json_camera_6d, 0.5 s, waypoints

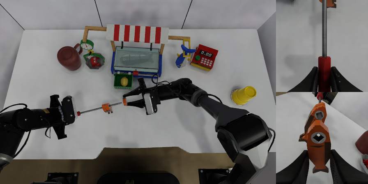R -41 29 684, -95 19 24, -24 -95 -20, 28. L -239 84 646, 29 5 96, 24 96 -13, 16. Camera 757, 0 -31 -95
{"right": {"position": [-0.041, 0.029, 0.684], "rotation": [-0.191, 0.248, -0.950, -0.242, -0.950, -0.200], "gripper": 0.028}, "left": {"position": [-0.239, 0.084, 0.646], "rotation": [0.927, -0.269, -0.262, 0.243, 0.962, -0.126], "gripper": 0.016}}

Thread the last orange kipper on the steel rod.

{"right": {"position": [-0.045, 0.029, 0.685], "rotation": [-0.196, 0.249, -0.949, -0.240, -0.950, -0.199], "gripper": 0.021}, "left": {"position": [-0.239, 0.084, 0.646], "rotation": [0.926, -0.270, -0.262, 0.244, 0.961, -0.127], "gripper": 0.000}}
